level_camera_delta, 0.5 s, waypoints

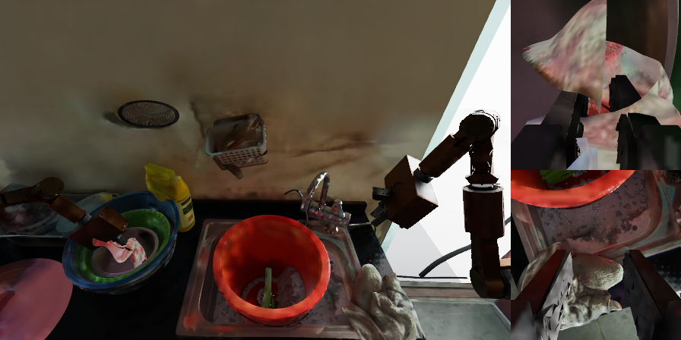R 305 454 430, -31 94 12, 34 0 94, 22. L -412 662 497, 57 82 0, 82 -57 0, 9. Base. Camera 757, 0 58 81, 100 0 0

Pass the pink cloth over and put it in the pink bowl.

R500500500500500500499 L500500500500500500551 B500500500
